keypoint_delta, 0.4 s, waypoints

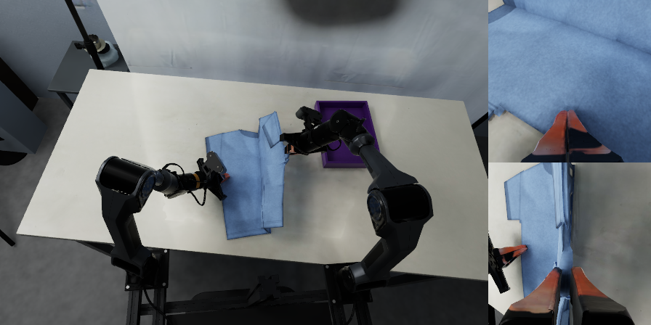R 160 799 455, -48 86 15, 87 48 3, 11. L -44 938 423, 63 68 39, 52 0 -85, 0. Camera 952, 2 89 46, 100 -2 0

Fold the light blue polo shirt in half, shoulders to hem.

R536531502493493502472485501 L500501500494508498493508497
